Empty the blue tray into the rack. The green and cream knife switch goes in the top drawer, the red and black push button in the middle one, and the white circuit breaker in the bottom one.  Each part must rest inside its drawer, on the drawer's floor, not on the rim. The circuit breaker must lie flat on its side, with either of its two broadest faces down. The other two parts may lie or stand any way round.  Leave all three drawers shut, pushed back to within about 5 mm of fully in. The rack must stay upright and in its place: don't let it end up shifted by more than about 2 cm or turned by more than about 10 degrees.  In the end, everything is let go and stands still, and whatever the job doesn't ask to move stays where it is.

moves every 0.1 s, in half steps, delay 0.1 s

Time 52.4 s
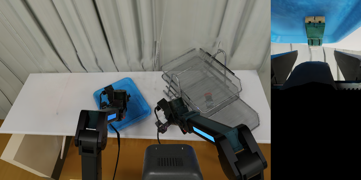C553 R506718369467582547419501441082 L436720407462557573411500454074

R498508492
R496506492
R496506492
R498506494
R496506494
R496506494
R496506492
R498506494
R496506494
R496506492
R496506492
R490534501 L493524514
R484560507 L486546529
R484556505 L483548523
R484544507 L483542519
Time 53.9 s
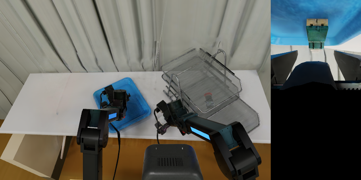C553 R505725370467582546419501441082 L435725410462557573411501454074

R483536513 L489532523
R486542509 L489532523
R490536501 L489530515
R490526503 L489522513
R488520505 L489516513
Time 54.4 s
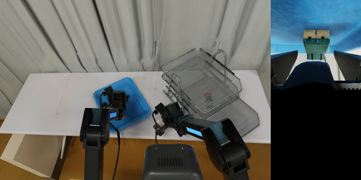C553 R503732373467582546419501441082 L433731414462557573411501454074

R490520505 L491514513
R492518500 L490514509
R494518500 L492516506
R492518502 L490516509
R492520502 L491516511
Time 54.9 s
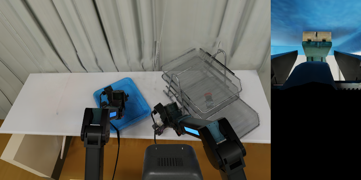C553 R502735375466582547419501441082 L432733417462557573411501454074

R494516500 L490516505
R496510496496502500494 L494514500496500502494
R498508494496502500494 L496510498496500502494
R498508494496502500488 L496508498498500502488
R498508494496502500488 L496510496498500502488
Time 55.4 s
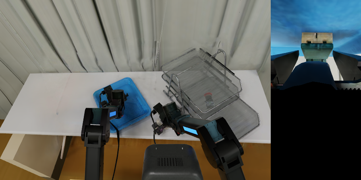C553 R501737376466582547419501441075 L431734418462557573411501454067

R498508494496502500488 L496508498498500502488
R498508494496502500488 L496510496498500502488
R500508494496502500488 L496510496498500502488
R500508494496502500488 L496510496498500502488
R504506496496502500488 L496510496496500502488
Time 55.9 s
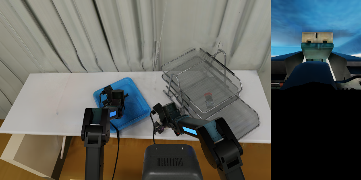C553 R500737375466582547419500441056 L431734419462557573411501454045

R504506496496502500494 L498510496496500500488
R504506496496502498494 L498510496496500500494
R504506496496502498494 L496510496498500500494
R504506496498500500504 L496510496498500500494
R504506496 L498510496498500500504
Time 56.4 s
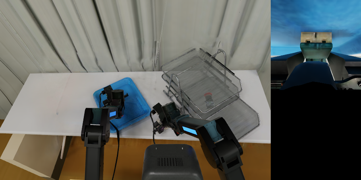C553 R500737375466582546419500441056 L431734419462556573411501454043

R504506496 L498510496
R504506496 L496510496
R504506496 L496510496
R504506496 L498510496
R504506496 L498510496
R504506496 L498510496
R504506496 L498510496
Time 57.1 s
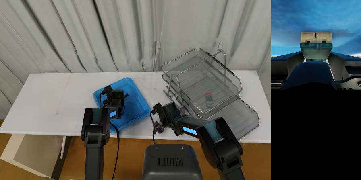C553 R500737376466582547419500441056 L431734419462556573411501454043

R504506496 L498510496
R502504498 L496508496
R502504498 L498508498
R502504498 L498508498
R502486498 L498488498
R502466498 L500466498
R511446485 L502440492
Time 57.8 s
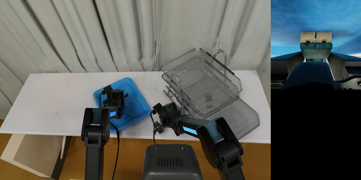C553 R501737375466583545419499441056 L431734418462557573411501454043

R515428481 L500412492
R519418477508500504500 L500388496508498502500
R522422473508500504500 L500382498510498501500
R518432473506500502500 L500398496508498502500
R515440479506498504500 L500412494506498502500
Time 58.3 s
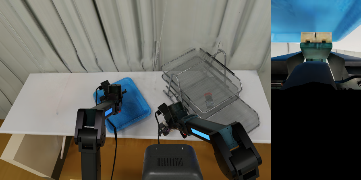C553 R507725366468584543418499443056 L431718414463560571411499454043

R507452490506498504500 L498432496506498502500
R502460496506498504500 L498444500506498502500
R494470502506498504500 L500458504508498502500
R490476509508498504500 L498464506508498502500
R489478511508498504500 L499466510508498502500
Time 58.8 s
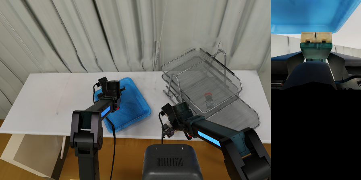C553 R511720361469585543418499443056 L431711412463561571411499455043

R489478513508498504500 L499466510508498502500
R489476515508498504500 L499464512510498501500
R489476515508498504500 L501464512510498501500
R489476513508498504500 L501462514510498501500
R487476515508498506500 L499462514510498501500
R487476515508498506500 L499462514510498501500
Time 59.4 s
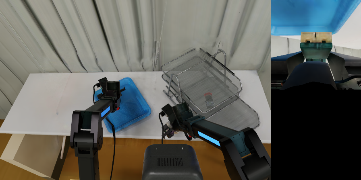C553 R511720361469585542418499443056 L431712412463561570411498455043

R487476515508498504500 L499464512510498501500
R487474515508498504500 L499464512510498501500
R489476515508498504500 L499464514510498501500
R489476515508498504500 L499464514510498501500
R489476515510498505500 L499464512512498501500
R508468492510502505500 L499464512510498501500
R524458471510506505500 L499464512510498501500
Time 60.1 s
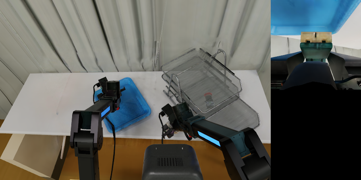C553 R511720360469585543418499443056 L431711412463561570411498455043

R534452462510510503500 L499464512510498501500
R521458483510508503500 L499464514510498501500
R525462483510510503500 L499462514510498501500
R537460474508512504500 L499462514510498501500
R546458467508512504500 L499464512510498501500
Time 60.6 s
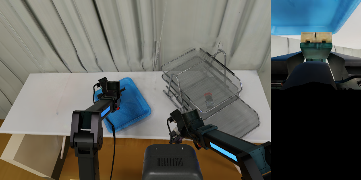C553 R520715350471585545415499448056 L431712412463561570411498455043

R529464484508508504500 L501464512510498501500
R538472496508508504500 L499464514510498501500
R554472501508510504500 L499464514510498501500
R570470502510512503500 L499464512510498501500
R540474504510506503500 L499464512510498501500
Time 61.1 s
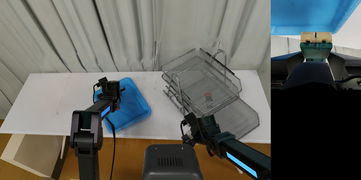C553 R535711343477584549409499458056 L431711412463561570411498455043

R537480514508502504500 L499464512510498501500
R550482525508502504500 L499464512510498501500
R568482530510506501500 L499464512510498501500
R544478525510504501500 L499470512510498501500
R538478530510502503500 L500480508508498502500
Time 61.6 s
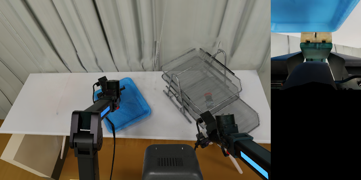C553 R548711344480584550407499464056 L431709413463559571411499454043

R548480537510502503500 L500490504
R566482540510504501500 L500494502
R544480531510500501500 L500494502
R540480532510500501500 L498494502
R548482535510502503500 L498494500
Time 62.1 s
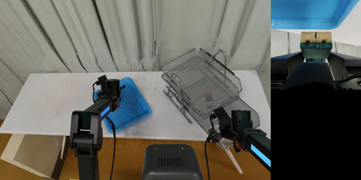C553 R562712349481584551405498468056 L431708413462558572411500454043

R566482540510504501500 L498494500
R546482531510502499500 L498494502
R532496536510500499500 L498496502
R528510540510500501500 L498496500
R533510542510500501500 L500496500
